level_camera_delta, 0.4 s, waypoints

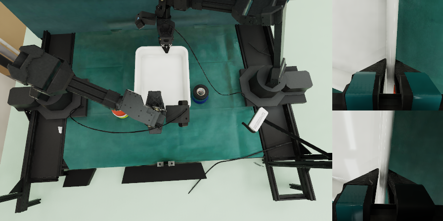R -5 681 476, -1 93 -37, -2 37 93, 9. L -47 689 201, -2 93 38, 1 38 -93, 7. Camera 807, -1 96 28, 100 1 0

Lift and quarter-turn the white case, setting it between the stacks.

R451533452499464499491 L537530455500466499493
